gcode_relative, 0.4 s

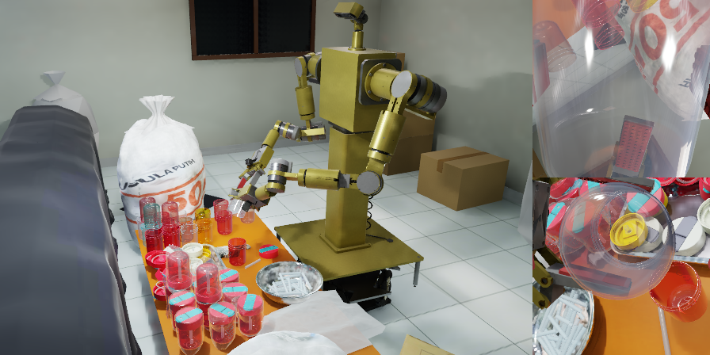R 465 -11 311, 63 58 -52, 35 -81 -47, 81. L 496 20 263, 10 -87 -48, 82 -21 54, 69. Camera 989 1675 997, -32 -88 -34, -94 34 0

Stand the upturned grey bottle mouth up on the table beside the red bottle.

T1 G91 G1 X-2.5 Y-5.2 Z6.8 A-0.1 B-0.2 C0.1 S82.8
T2 G91 G1 X1.2 Y0.1 Z0.9 A5.9 B-24.1 C-15.1 S63.1
